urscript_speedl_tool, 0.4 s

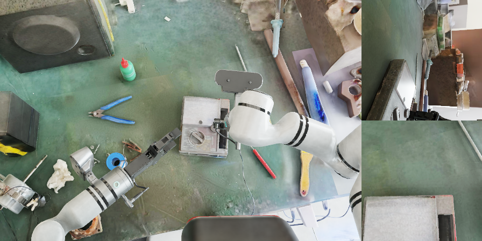R 127 863 237, 2 98 20, 100 0 -8, 22. L -21 762 175, 72 25 64, 19 -97 16, 63. Camera 912, 0 96 28, 100 0 0

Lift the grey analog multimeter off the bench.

speedl(in_tool([0.003, 0.002, 0.022, 0.00, 0.00, 0.00]), a=5) # right
rq_move(169) # right
speedl(in_tool([0.000, 0.000, 0.000, 0.00, 0.00, 0.00]), a=5) # left
rq_move(0) # left
